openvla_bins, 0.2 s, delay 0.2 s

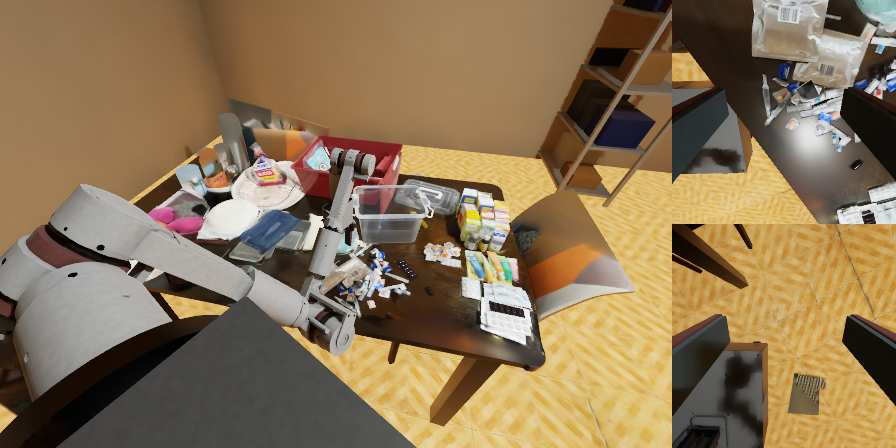R 569 477 410, 17 56 81, 77 43 -46, 78. L 9 86 837, 2 74 67, 66 -52 55, 78. Base. Head 40 41. Camera 806, -2 -75 -67

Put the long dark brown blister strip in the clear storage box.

128 128 128 128 128 128 255 128 128 128 128 128 128 255 136 127 124 128 128
